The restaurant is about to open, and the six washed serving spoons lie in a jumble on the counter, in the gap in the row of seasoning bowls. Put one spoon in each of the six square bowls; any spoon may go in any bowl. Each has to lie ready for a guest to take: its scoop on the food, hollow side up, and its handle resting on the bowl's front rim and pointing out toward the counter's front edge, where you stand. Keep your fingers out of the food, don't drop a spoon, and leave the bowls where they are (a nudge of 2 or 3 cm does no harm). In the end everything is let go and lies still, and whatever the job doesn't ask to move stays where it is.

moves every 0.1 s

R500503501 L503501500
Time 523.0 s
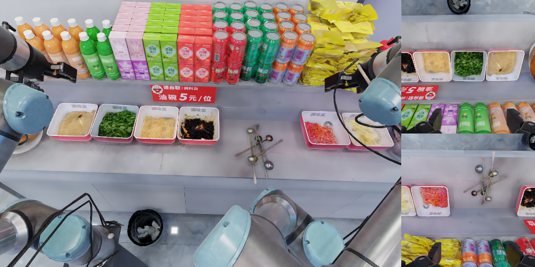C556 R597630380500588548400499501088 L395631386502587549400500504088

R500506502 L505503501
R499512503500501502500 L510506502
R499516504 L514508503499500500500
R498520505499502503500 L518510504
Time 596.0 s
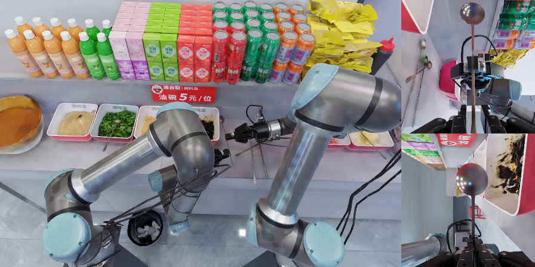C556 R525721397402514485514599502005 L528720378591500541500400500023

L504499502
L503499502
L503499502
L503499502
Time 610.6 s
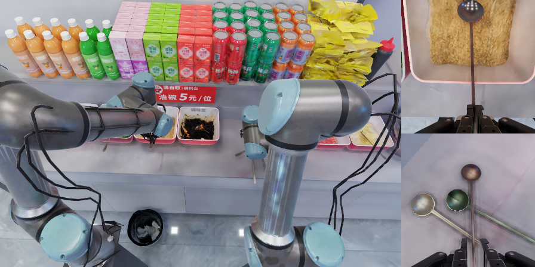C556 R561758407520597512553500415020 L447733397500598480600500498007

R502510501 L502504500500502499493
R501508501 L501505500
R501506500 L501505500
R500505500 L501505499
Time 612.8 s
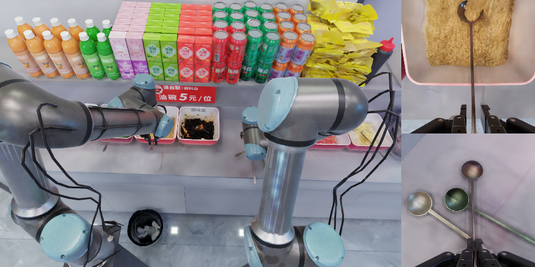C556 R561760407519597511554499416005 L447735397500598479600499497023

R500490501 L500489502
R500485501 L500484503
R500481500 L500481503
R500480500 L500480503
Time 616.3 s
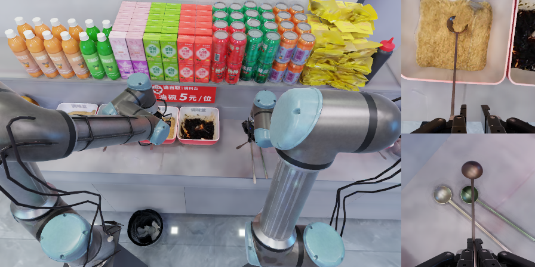C556 R557742407501600508564505424005 L455728398513599493599488506023

R486479499495483521495 L525497498511491490500
R486478499495483522495 L525497498511491490500
R486478499496483522495 L525497498511491490500
R486478500497483522495 L525497498511491489500
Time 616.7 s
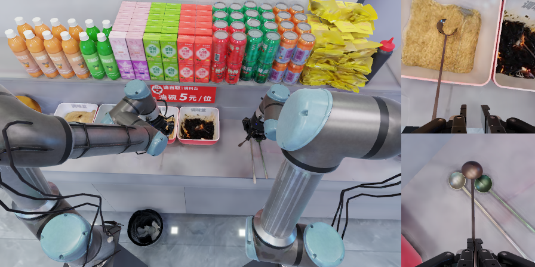C556 R554737407482598503573515433005 L461727398522598504597478512023

R486478500498483523495 L525498498511491489500
R486478500499483523495 L525498498511491489500
R485478500499484523495 L525498498511491489500
R485478500500484523495 L525498498510491488500
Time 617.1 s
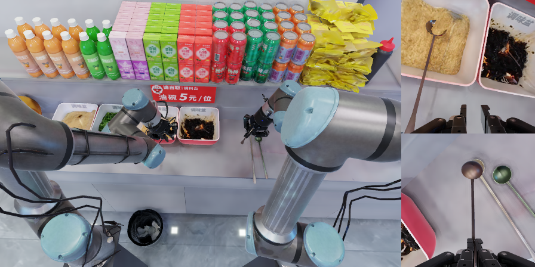C556 R550732407464593498578529444005 L467726398530594515593468517023

R485478500500485524495 L525498497510491488500
R484479500501485524495 L525498497510491488500
R484480500502485524495 L524498497510491488500
R483481500502485524495 L524498498510491488500
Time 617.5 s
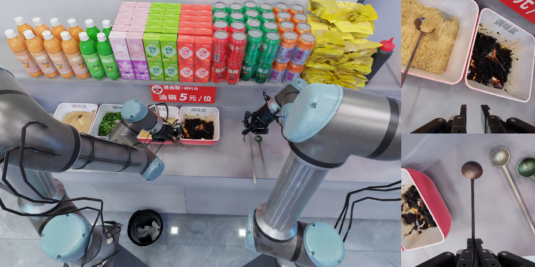C556 R546727407447584493577545454005 L474726397538589525588457520023

R483481500503486525495 L524499498509492488500
R482482500503486525495 L524499498509492488500
R481483500504487525495 L524499498509492487500
R481484501504488525495 L525498497509492487500
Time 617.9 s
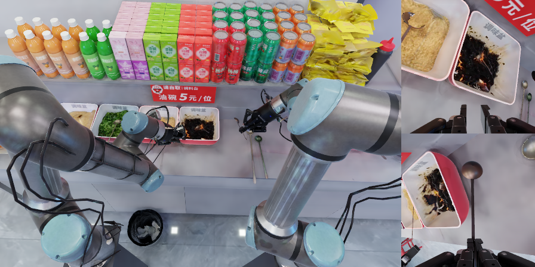C556 R542722407432572488571561465005 L480725397545582534581446522023

R480485501505488525495 L525498497509492487500
R479486501505489525495 L524498497509492487500
R478488500506490526495 L524498497509492487500
R477490500506490526495 L524498498509493486500
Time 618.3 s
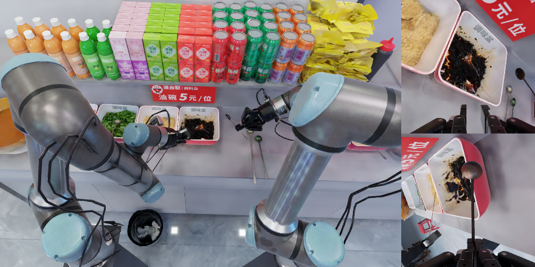C556 R537719407420557484559576475005 L486724396551574544573436523023

R476493500506491526495 L524498498508493486500
R476495501507491526495 L524498498508493486500
R476497501507492526495 L524498498508493486500
R475499501507493526495 L524498497508493486500
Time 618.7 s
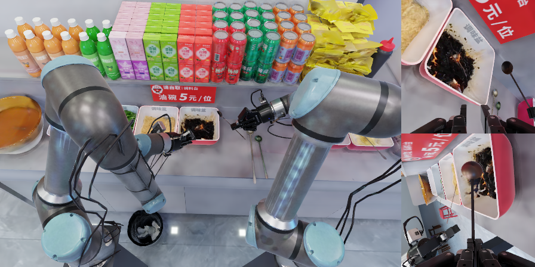C556 R531717407410540480543589484005 L492724396557564551563426522023

R475501500508493527495 L524498497508493486500
R475503500508494527495 L524498497508494486500
R477506500508495527495 L524498497508494485500
R478509500508496527495 L524498498508494485500
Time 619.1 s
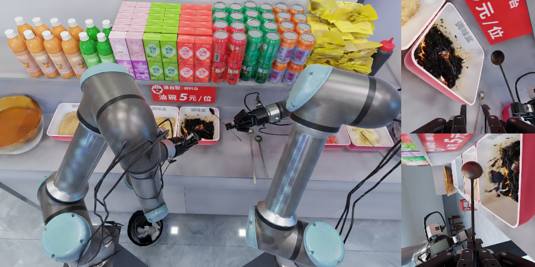C556 R526717407405521477523597493005 L497723395561553559552417520023

R483512500507497524495 L524498498508494485500
R488513500506498522495 L524498498508494485500
R492512500505498516495 L524498498508495485500
R496509500503499512495 L524498498508495485500
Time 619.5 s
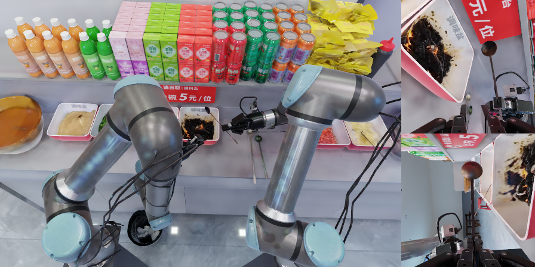C556 R522720407403505476505600499005 L503722395564541565541410517023

R497506500502499507495 L524498497508495485500
R498504500501500504495 L524498497508495485500
R499503499 L524498497508495485500
R499502499 L518499498506497488500
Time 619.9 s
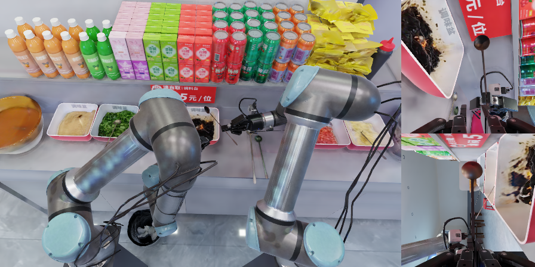C556 R522721408403501476500600501005 L509722394566528570528405512023

R499502499 L517499498506497489500
L516499498505498489500
L517499498505497489500
L517499498505498489500
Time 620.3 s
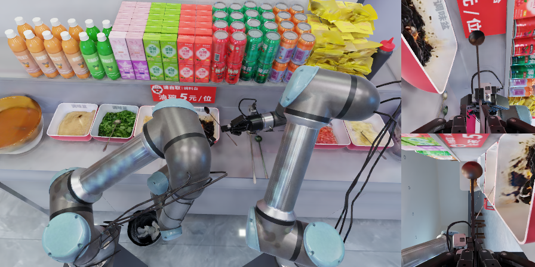C556 R522721407403500476500600501005 L513721394567519572519402508023

L513499499504498492500
L512499499504498493500
L511500499503499494500
L511500499503499494500
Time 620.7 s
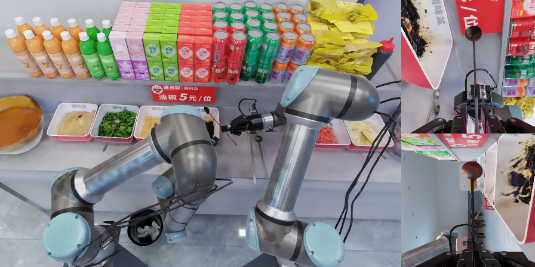C556 R522721407403500476500600500005 L516721393567512574512401505023

L511500499503499494500
L510500498503499495500
L509500498503499495500
L509500499502499496500
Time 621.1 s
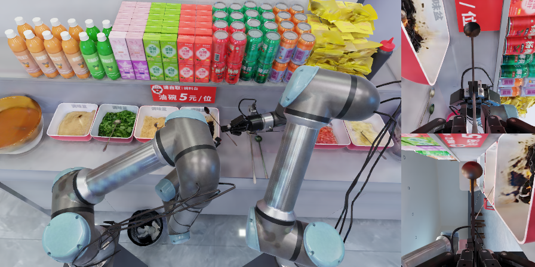C556 R522721407403500476500600500005 L519720393567507574507400503023

L508500499502499496500
L507500499502499497500
L507500499502499497500
L506500499501500497500
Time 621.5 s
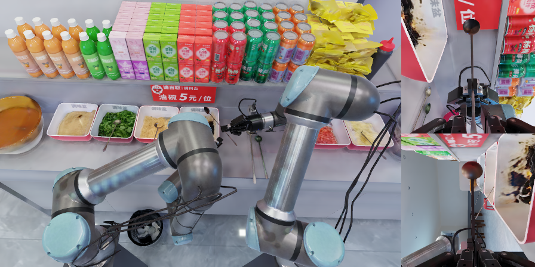C556 R522721407403500476500600500005 L520720393566504575504400502023

L505500499
L505501499501500498500
L505501499
L505501499501500498500
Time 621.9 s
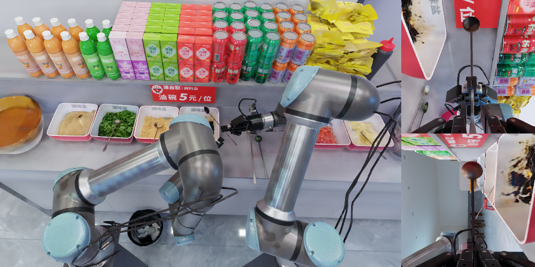C556 R522721407403500476500600500005 L522720393566502575502400501023

L504501499
L504501499501499498500
L504500499
L504500500
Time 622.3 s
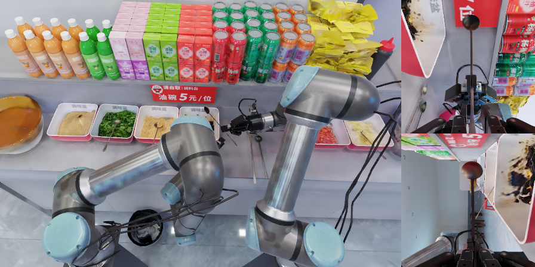C556 R522721407403500476500600500005 L523720393566500575500400500023

L504500500
L504501500
L504501499
L503501499
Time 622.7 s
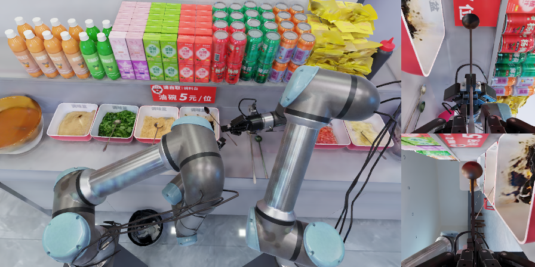C556 R522721407403500476500600500005 L523720393566500576500400500023

L502501499
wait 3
L502501502
L504501505
L505501507
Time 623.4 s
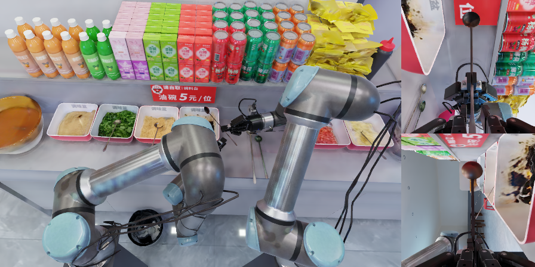C556 R522721407403500476500600501005 L524720393566500576500400500023

L506501509
L507500509
L507500509
L507499509
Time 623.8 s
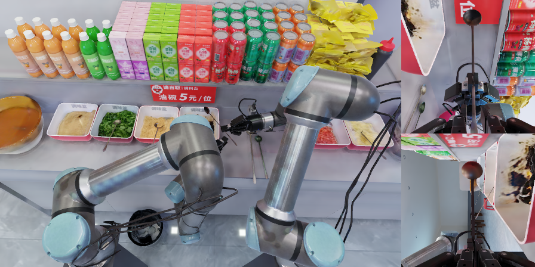C556 R522721407403500476500600501005 L526721395566500576500400500023

L506499508
L505498508
L505498507
L504498507
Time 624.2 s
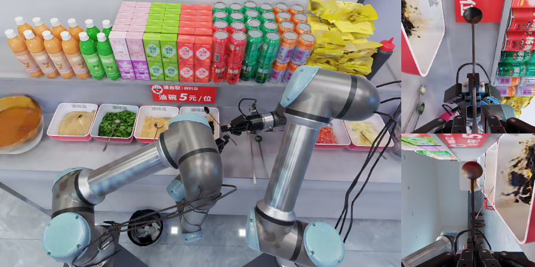C556 R522721407403500476500600501005 L527721396566500576500400500023

L504498506
L503498505
L503498505
L503498504
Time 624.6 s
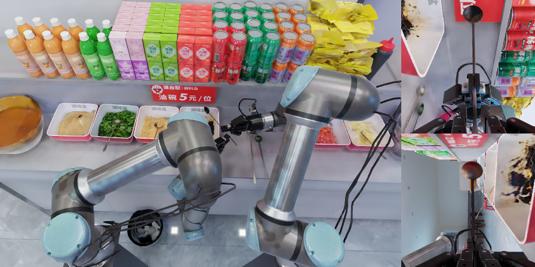C556 R522721407403500476500600501005 L528721397566500576500400500023

L503498504
L502498503
L502498503
L502498504
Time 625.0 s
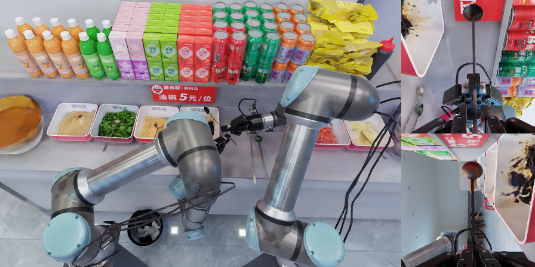C556 R522721407403500476500600501005 L529721398566500576500400500023

L502498504
L502498504
L502498504
L502498503
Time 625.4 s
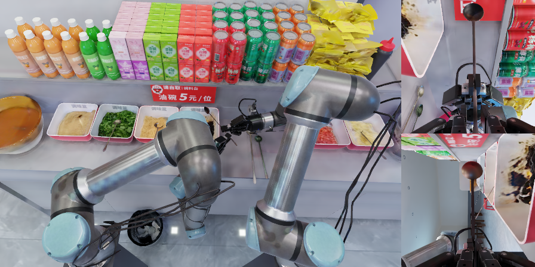C556 R522721407403500476500600501005 L530721399566500576500400500023

L502498503
L502498503
L502498503
L501498502
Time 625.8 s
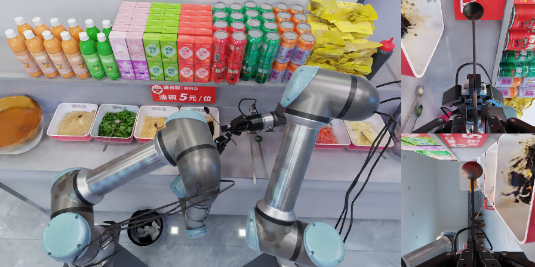C556 R522721407403500476500600501005 L530721399566500576500400500023

L501498502
L500498501
L500498501500500499477
L500498501500500499477
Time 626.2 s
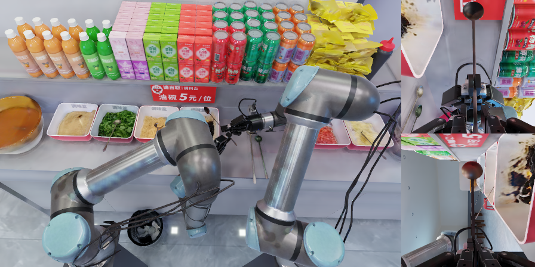C556 R522721407403500476500600501005 L530721400566500576500400500023

L500499501500500500477
hold
L500499500500500500491
L500500500500500500493
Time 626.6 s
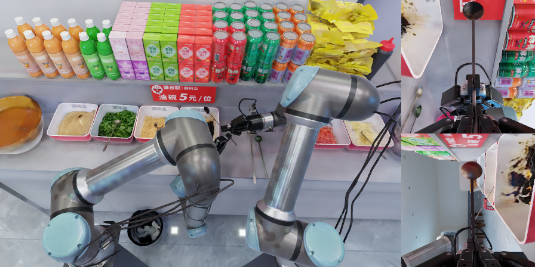C556 R522721407403500476500600500005 L530721400566500575500400500007

L499500500500500500493
L499500500500500500493
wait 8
R500500500500500500515
R500500500500500500515
R500500500500500500515
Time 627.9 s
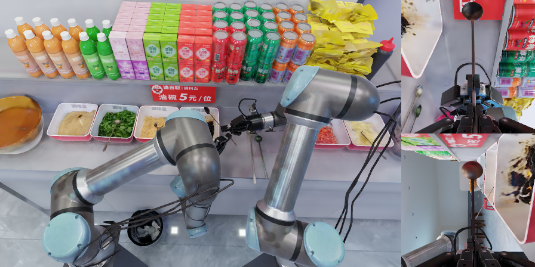C556 R522721407403500476500600500007 L530720400566500575500400500007

R500500500500500500515
R500500500500500500512
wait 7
R503500501
R505500502
R510500503 L499500497
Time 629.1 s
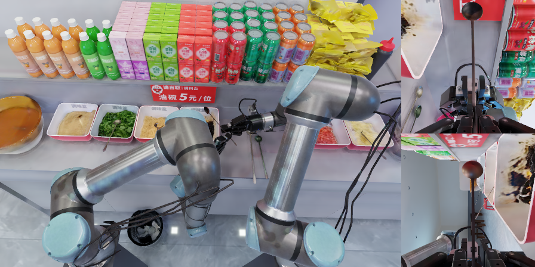C556 R522721407403500476500600500020 L530720400566500576500400500007

R515500504 L496500495
R518501505 L492501493497501506493
R521501505 L488502492494502512493
R522503504 L486502493490504518493
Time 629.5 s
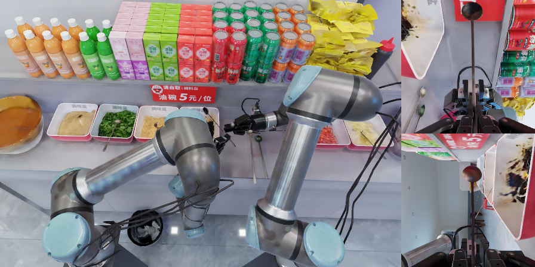C556 R526721408403500476500600500020 L529721399566504575504400502007

R523505503501500499500 L485503493487505523493
R523508501503502494500 L483504495486506525493
R523510500505505489500 L481505496485507527493
R522512499507507484500 L480505496485508527493
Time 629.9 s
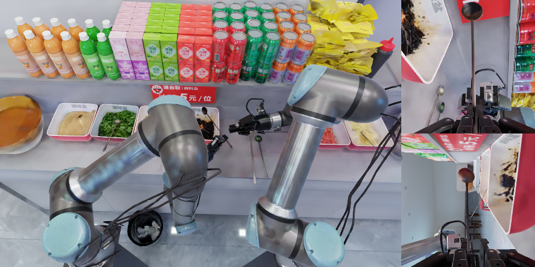C556 R532723409403505477504600502020 L526722397566526570525404512007

R522512499508508481500 L480505497484509528493
R522512498509509480500 L480505497484510527493
R522512498509509479500 L479505498484511527493
R522513498509509479500 L479505498483511527493
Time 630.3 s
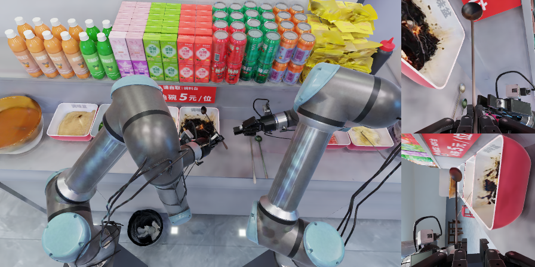C556 R537726408404522485521597508020 L521723397563549560548414520007

R521513498509509478500 L479505498483512527493
R521513497509509478500 L479505498483513526493
R521513497510508478500 L479504498483513526493
R521514497510508478500 L480503499483514525493
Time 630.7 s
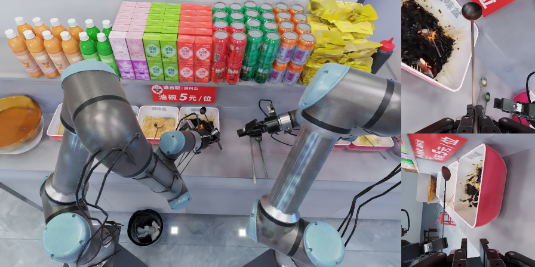C556 R542730407409540493539591513020 L517725397555570546568431524007

R521514497510508478500 L480502499482514524493
R521514497509508478500 L480502499482515523493
R521514497509508478500 L480502499481515523493
R522514497509508478500 L480502499481516522493
